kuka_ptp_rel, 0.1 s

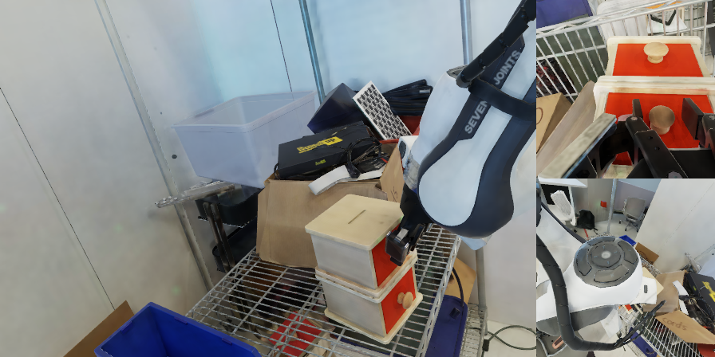R joints -19 19 1 -137 8 181 -18, 575 -191 168, 40 -12 -91, 16 99 -6, 42. Camera 336 336 580, 65 -67 -36, -76 -61 -25

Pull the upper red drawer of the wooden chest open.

PTP_REL {A1 0.39, A2 0.04, A3 -0.37, A4 0.05, A5 -0.01, A6 0.00, A7 0.30}
GRIP(1.9)
